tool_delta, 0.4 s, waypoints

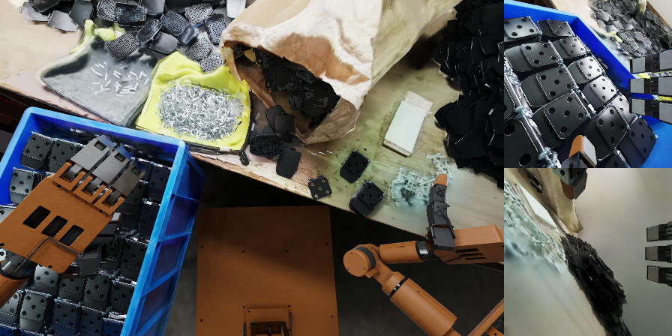R 499 533 58, 0 38 93, -100 -1 0, 114, tips -129 -30 147, -227 -163 110, -205 -195 107, -177 -221 95. L -314 543 21, -35 92 14, -11 -19 97, 89, tips -132 49 137, -181 149 124, -157 178 123, -128 202 112. Camera 636, 1 98 17, 100 -1 0

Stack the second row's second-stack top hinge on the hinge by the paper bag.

R500500500i501500501m501500501r500500500 L496496511501501501499i500500500m499501500r500500500
